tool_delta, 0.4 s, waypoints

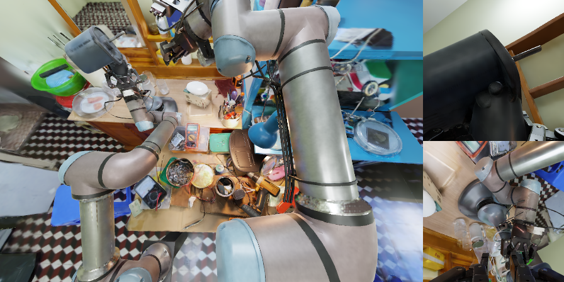R -149 274 438, -67 68 29, -62 -29 -73, 30. L -438 360 552, -28 -61 74, 86 18 48, 62. Camera 790, -1 91 41, 100 2 0

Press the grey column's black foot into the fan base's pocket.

R501500500500500500501 L486500498505498503460
